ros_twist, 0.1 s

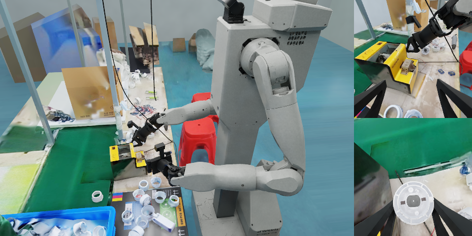R 574 -101 91, 72 -1 -70, -15 -98 -15, 53. L 458 128 181, 41 -87 -27, -91 -41 -5, 80. Base. Camera 458 1026 1024, -11 -82 -56, -99 13 0

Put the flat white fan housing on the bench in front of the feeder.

right_twist: {linear: {x: -0.095, y: 0.074, z: 0.106}, angular: {x: 0.65, y: -0.14, z: 0.18}}
right_gripper: {position: 0.046}
left_twist: {linear: {x: -0.077, y: -0.026, z: 0.061}, angular: {x: -0.20, y: -0.23, z: -0.20}}
left_gripper: {position: 0.080}
cmd_vel: {linear: {x: 0.000, y: 0.000}, angular: {z: 0.00}}
